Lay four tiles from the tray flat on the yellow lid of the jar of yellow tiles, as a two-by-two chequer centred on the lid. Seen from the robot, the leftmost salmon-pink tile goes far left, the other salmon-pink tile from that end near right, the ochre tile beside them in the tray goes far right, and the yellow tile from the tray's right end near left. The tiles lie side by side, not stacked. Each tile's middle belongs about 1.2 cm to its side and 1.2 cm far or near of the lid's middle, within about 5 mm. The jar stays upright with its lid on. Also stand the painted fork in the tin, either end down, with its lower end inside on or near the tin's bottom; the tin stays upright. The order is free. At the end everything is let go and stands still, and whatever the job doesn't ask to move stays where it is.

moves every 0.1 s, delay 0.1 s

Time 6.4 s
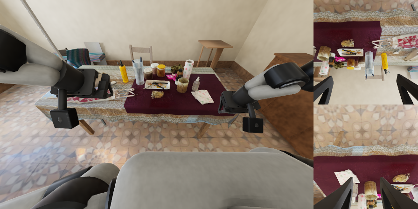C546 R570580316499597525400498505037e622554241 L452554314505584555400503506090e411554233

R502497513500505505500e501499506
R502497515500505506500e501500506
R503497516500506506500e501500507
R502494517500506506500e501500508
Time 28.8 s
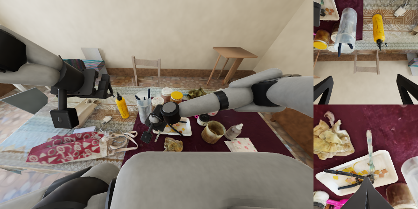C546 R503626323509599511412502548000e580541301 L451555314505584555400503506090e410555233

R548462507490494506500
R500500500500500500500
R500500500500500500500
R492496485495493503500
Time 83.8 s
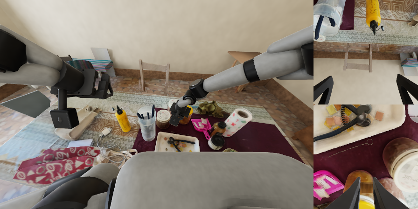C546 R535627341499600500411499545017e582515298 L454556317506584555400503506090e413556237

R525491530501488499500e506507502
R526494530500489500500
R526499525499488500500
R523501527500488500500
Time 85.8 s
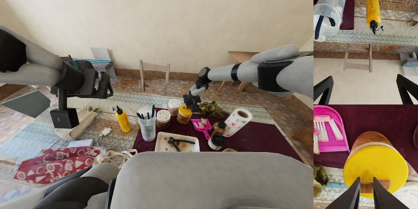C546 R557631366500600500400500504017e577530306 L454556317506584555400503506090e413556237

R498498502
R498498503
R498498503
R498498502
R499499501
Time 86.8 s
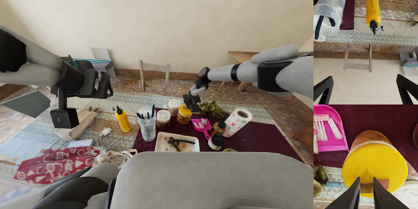C546 R557631367500600500400500504019e577530306 L454556317506584555400503506090e413556237

R499499500500500500509
hold
hold
hold
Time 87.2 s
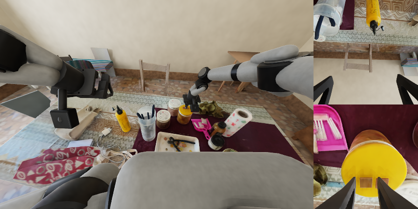C546 R557631367500600501400500504030e577530306 L454556317506584555400503506090e413556237

R500493499
R500486499
R492484492500504500500
R489488485500508499500
R482495477500511499500
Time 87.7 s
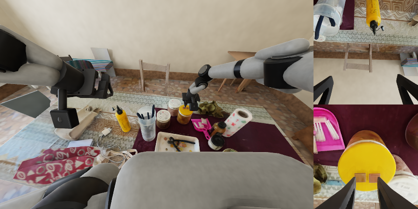C546 R553627365499600501400499508030e578527304 L454556317506584555400503506090e413556237

R479497475500513500500
R482497477500512500500
R483498479500512499500
R481500477500514499500
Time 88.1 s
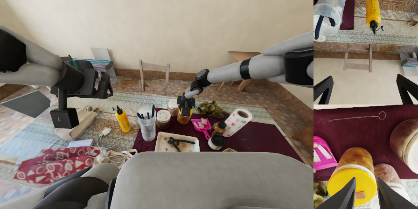C546 R544627355499600501403499525030e582521301 L454556317506584555400503506090e413556237

R481501477500511500500
R482504477500510500500
R482507477500512499500
R482507476499511499500
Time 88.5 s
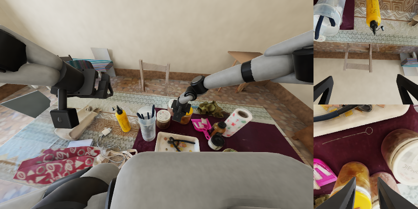C546 R535628347499600501409498541030e583519299 L454556317506584555400503506090e413556237

R480511476499509499500
R479515477500509499500
R477517473499508500500
R477521471498508501500e496519508
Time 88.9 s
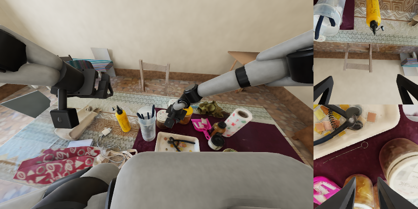C546 R528632339501600502416499554030e581520300 L454556317506584555400503506090e413556237

R477522474499509501500e495522509
R478522474498508501500
R478522478499506501500
R484523483499505501500
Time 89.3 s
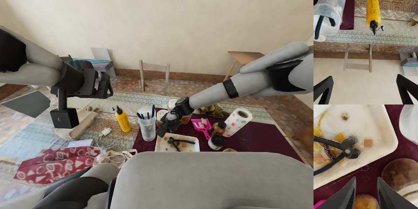C546 R521641330501600501423499564030e579528304 L454556317506584555400503506090e413556237

R487521486499504501500
R494512491
R498511496
R500512499
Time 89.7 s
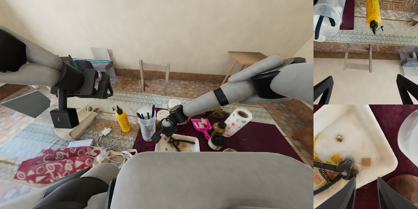C546 R516647326499600501426499567030e576535306 L454556317506584555400503506090e413556237

R500514499
R500512497
R499509498
R499508498
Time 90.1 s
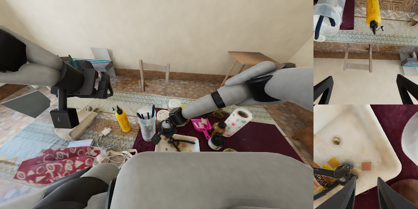C546 R516651325499600500427499568030e575538306 L454556317506584555400503506090e413556237

R500508499
R500508499
R500508499
R499505498
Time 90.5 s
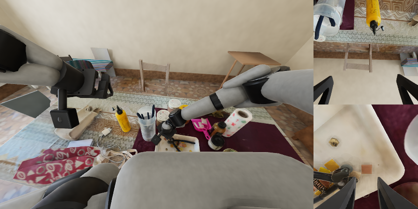C546 R516654326499600500427499568030e575540306 L454556317506584555400503506090e413556237

R499503498
hold
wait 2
R499507499
R499512500
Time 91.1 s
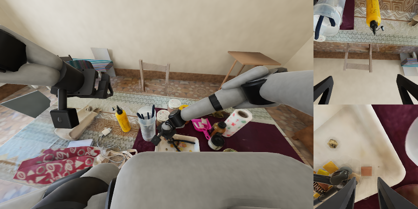C546 R516655326499600501427499568030e574541306 L454556317506584555400503506090e413556237

R500514499
R499511498
R499508498
R498507499
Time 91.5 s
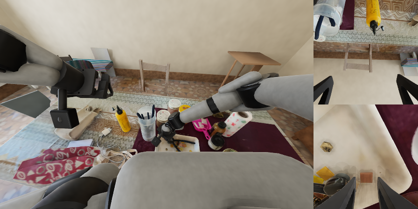C546 R516660326500600501427499568030e573545307 L454556317506584555400503506090e413556237

R499506499
R499506499
R499506498
R499505499
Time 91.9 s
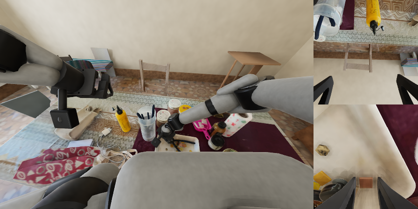C546 R516662326500600501427499568030e573547307 L454556317506584555400503506090e413556237

R499503499
R499502499
R499502498
R499502498
R500502499
R499502498
R499502499
R499502498
R499502499
R499502498
R499502498
R499502498
R499502498
R499502498499499500495
R499501498499499500495
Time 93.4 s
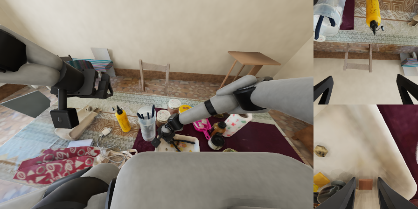C546 R516663326500600500427499568030e572547307 L454556317506584555400503506090e413556237

R500501499500500500492
R499501499500500500492
R499501498500500500492
R499501498500500500492
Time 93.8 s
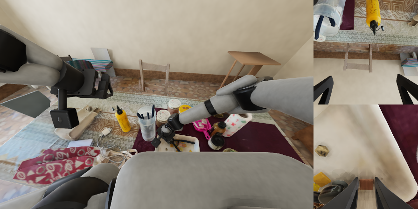C546 R516663326500600500427500568023e572547307 L454556317506584555400503506090e413556237

R499492499500500500493
R498483499500500501495
R503469503500498500500
R511460510500498499500
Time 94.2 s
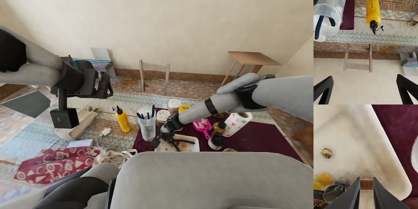C546 R515659325499600500425499567018e573544306 L454556317506584555400503506090e413556237

R521455519501493499506
R524454524501489500500
R529453527501487499500
R529452529501487499500
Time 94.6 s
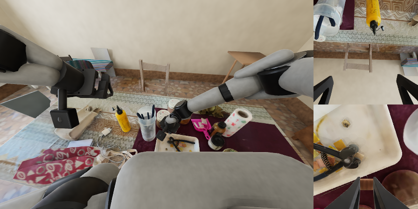C546 R522643330499600499418500557018e578529304 L454556317506584555400503506090e413556237

R531456531501486499500
R535462534502486499500
R537475534502488499500
R533483530501488499500e510498495
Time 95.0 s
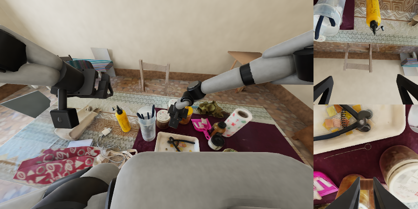C546 R533628341499600499407500537018e583518299 L454556317506584555400503506090e413556237

R527488526500488500500
R528495523500489500500
R530499524500490500500
R528501523499489500500
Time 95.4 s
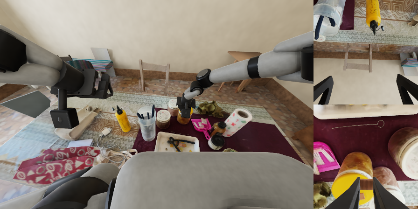C546 R543623351500600501402500522018e585518298 L454556317506584555400503506090e413556237

R515499515500494500500
R508501511500493501500
R509502511499491501500
R514502515500493500500
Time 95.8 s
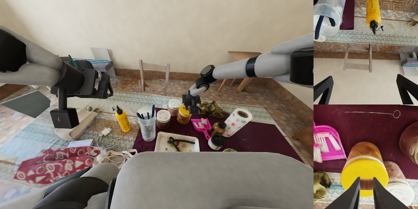C546 R553624359500600500400500508018e584522300 L454556317506584555400503506090e413556237

R508507508500496500500
R501511502
R497512499
R497509500
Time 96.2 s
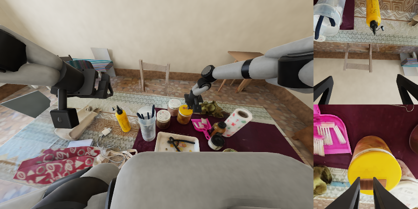C546 R557627362501600501400501504018e582525302 L454556317506584555400503506090e413556237

R500506502
R500503502
R498503501
R498504502
